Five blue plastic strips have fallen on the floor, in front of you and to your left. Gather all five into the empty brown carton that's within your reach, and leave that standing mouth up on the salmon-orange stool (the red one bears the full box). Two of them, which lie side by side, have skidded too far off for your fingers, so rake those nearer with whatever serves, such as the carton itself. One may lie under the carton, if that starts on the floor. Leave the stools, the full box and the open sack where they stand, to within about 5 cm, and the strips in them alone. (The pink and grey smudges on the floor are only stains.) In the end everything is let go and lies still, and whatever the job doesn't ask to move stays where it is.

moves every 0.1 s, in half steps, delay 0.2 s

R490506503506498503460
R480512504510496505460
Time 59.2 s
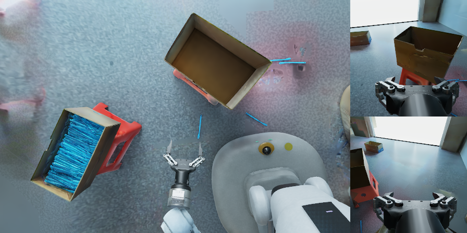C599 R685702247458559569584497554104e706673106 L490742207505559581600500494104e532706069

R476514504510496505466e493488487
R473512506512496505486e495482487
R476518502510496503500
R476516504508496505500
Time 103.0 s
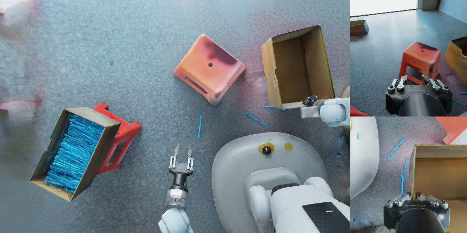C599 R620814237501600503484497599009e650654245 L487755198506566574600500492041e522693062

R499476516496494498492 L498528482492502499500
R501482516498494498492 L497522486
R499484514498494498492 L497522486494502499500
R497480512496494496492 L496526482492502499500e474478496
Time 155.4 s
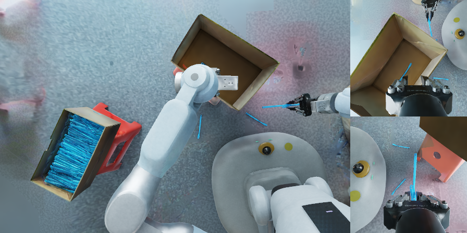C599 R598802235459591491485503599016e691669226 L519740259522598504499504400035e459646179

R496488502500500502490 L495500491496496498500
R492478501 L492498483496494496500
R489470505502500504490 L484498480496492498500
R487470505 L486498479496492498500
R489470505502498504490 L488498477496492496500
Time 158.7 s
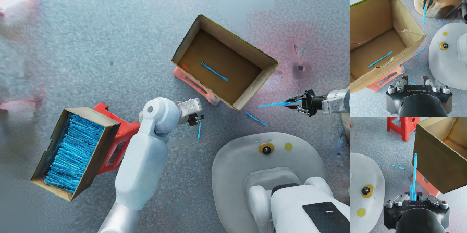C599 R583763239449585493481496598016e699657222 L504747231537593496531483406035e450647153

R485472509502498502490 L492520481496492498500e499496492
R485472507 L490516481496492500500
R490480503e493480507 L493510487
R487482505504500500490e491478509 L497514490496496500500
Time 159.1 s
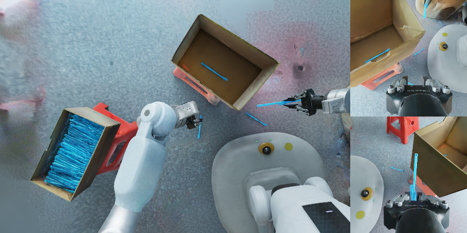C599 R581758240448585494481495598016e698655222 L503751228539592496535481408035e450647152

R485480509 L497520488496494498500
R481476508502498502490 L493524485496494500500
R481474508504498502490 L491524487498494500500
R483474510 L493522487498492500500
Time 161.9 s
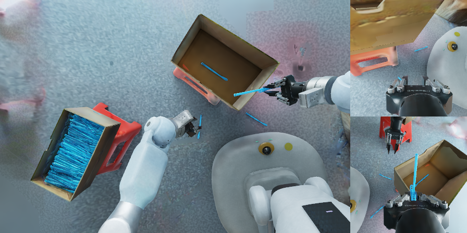C599 R556735253450586502476484596016e673629236 L502778216541591497555472421035e450653151

R476490520e457464506 L497526490498494502500e501498510
R476490522 L499526490498494502500e503498512
R478492524504502498490 L495524491
R474492518 L495524491498496502500
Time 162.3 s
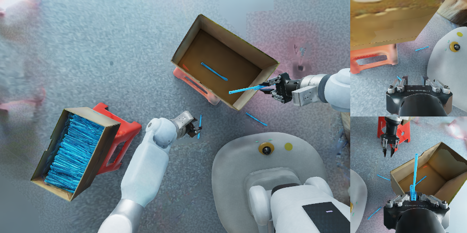C599 R551733256450587504476482596016e667625237 L502783215541591498558472424035e450654152

R474490518502502498490e462472502 L497526490498494502500
R476492520e458468502 L497526490498494502500
R484492521504502498490 L499518492
R484498519 L497518494498496500500
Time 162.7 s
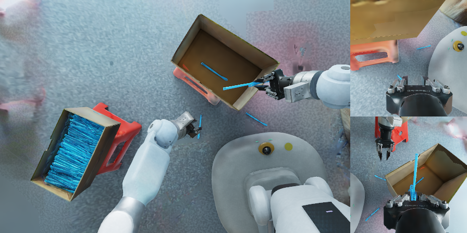C599 R546732258452587505477482596016e661623239 L502787213540592498561472426035e450655154

R478502518502504500490 L497520494498494500500
R474502520502506500490e464486503 L495524489498494502500
R476504520e460482500 L497526490498494502500
R478500524502504500490 L499526490498496502500
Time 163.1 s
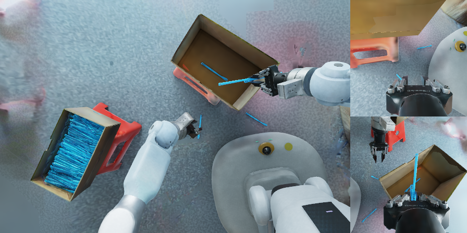C599 R542732261452587507480481596016e656621239 L502791212540592499564472428035e450657155

R478502524502506500490 L499524492498496502500e502504516
R474504520502506500490 L499524492498494502500e503502514
R474502518500506500490e466494503 L495524491498494504500
R483500514e472488499 L495518491
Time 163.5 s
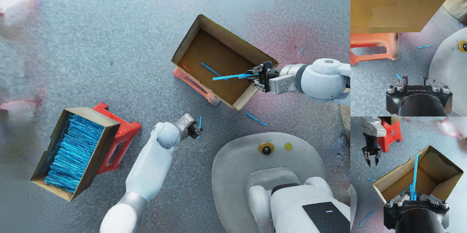C599 R538732265452587509482480596016e649620240 L503796211539592499566471431035e451658157

R486506519500506502490 L497520488496496502500
R486514519498510502490 L497526490496494502500
R484520517498510504490 L497530488498494504500
R483518514498510504490 L495530487498494504500
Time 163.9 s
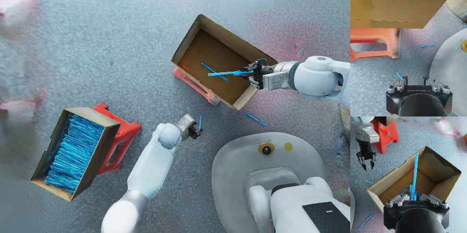C599 R534734267452587510487482597016e645621241 L503800209538593499569471434035e451659158

R483520514496512504490 L499528486498494502500
R481520514496512504490 L497528490498492502500
R487518515498510502490 L497524490498494502500
R491518511498510502490e486510503 L497524490498494504500
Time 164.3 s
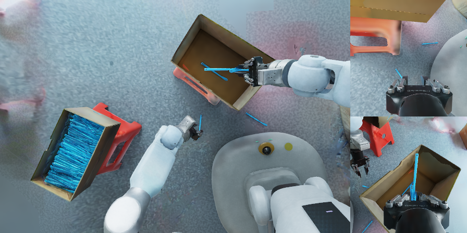C599 R531737270451586511494484598016e643625242 L503805207536593499572471437035e452662159

R491520509496510504490e490512503 L497524488498492504500
R493524509496510504490 L498526484496492504500
R493524511496510504490 L498526484496494504500
R491524509496510504490 L497526486498494504500
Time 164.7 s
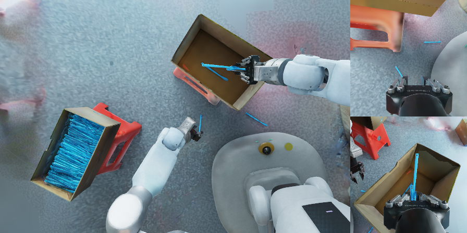C599 R529742272450586513503487599016e641629243 L503810204534594499576472442035e452664160

R491522511496512504490 L495528486498492504500
R491520507496510504490 L497524488496494502500
R493522507496508504490 L497522488496494502500
R495524508496510504490 L495524487498492504500
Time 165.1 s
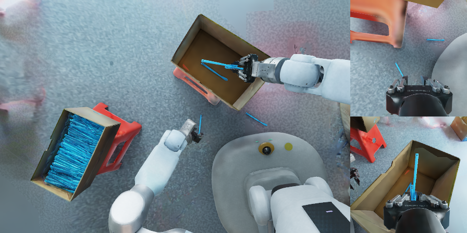C599 R528747273450585513510491599016e640634244 L503815201532595498579472446035e453667161

R495528508496512504490 L496526482497492506500
R493528505496510504490 L498526482498492504500
R495528506496510504490 L499524484496494504500e507510513
R495528508494510503490 L496526484495494506500e507510513
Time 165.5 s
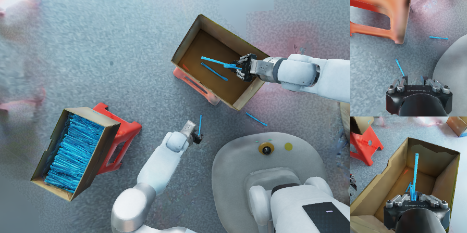C599 R528752274449585514517494598016e640639245 L503820198530595499583473451035e454670162

R495524508496510502490 L495522486498494504500
R495524508498508502490 L494522483498494504500
R494526503496508502490 L493522485497494506500
R497530506496508500490 L497520488498494504500
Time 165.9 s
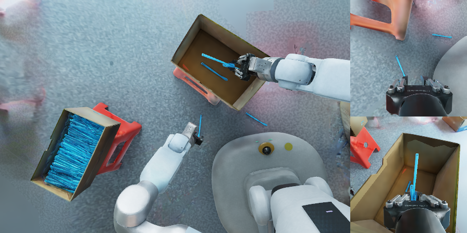C599 R527757275448584515524498597016e639644246 L502825195527596498586475455035e455672163

R497530506498508500490e500536502 L497520486498492504500
R497530506496508502490e502538502 L493522485497492506500
R499530506496508502490 L497520486498494504500
R499528510496510500490 L497520488498494504500
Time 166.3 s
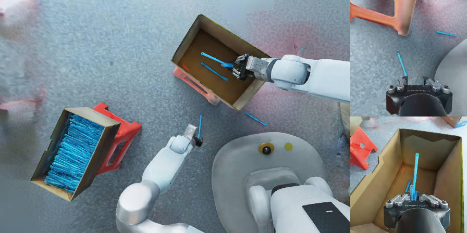C599 R526763276449585515528500596016e638648246 L502828192524597498588477459035e456675164

R495528506496508500490 L495522487498494504500
R498518504 L497514492
R499518506500506500490 L495514491500496504500
R497524506500506498490 L495518491499494506500
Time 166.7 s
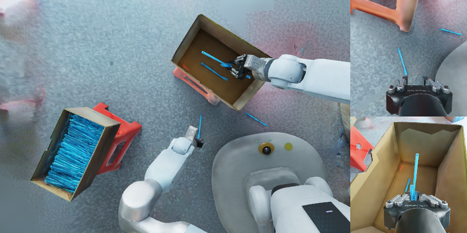C599 R526769276450585515533503594016e637654246 L502832189522597497590478463035e457678164

R496530502498506498490 L497522486498494504500
R497530506498506498490e492532497 L497522490498492504500
R499532506498506498490e494534497 L493522489497492506500
R497530506498506498490 L497522490499494506500
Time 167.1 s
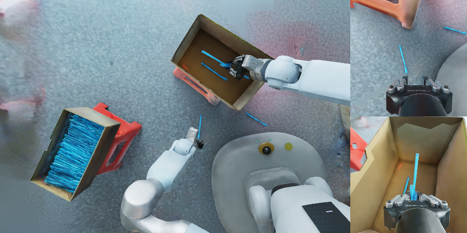C599 R526773277451586516537503593016e635657246 L501835187520598497592480467035e458680164

R497530506498506498490 L495522487499494506500
R497528506498506498490 L497522486498494504500
R500518504 L497514494
R499520506500502496490 L494516495500496504500
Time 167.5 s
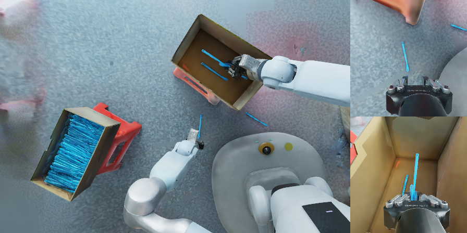C599 R525779277453587517540504591016e633662245 L501840185516599496595484472035e459683165

R499526506501504494490 L494520495501494506500
R498532504501504494490e484528495 L499524492499494506500
R499532506501502494490e487530493 L497524492499494506500
R497530506500504496490 L497522494499494506500
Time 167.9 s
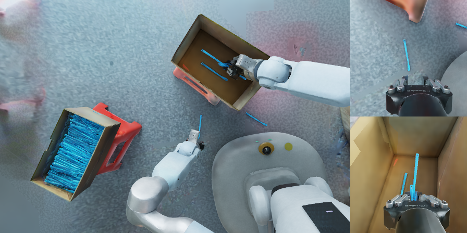C599 R525785278457588517542503591016e629666244 L501844183513599497596487476035e461686165

R495528506500504496490 L495522489500492504500
R498528504501504494490 L497522494502494504500
R499526506503502494490 L493522493499494506500
R499522506 L499518494500496504500
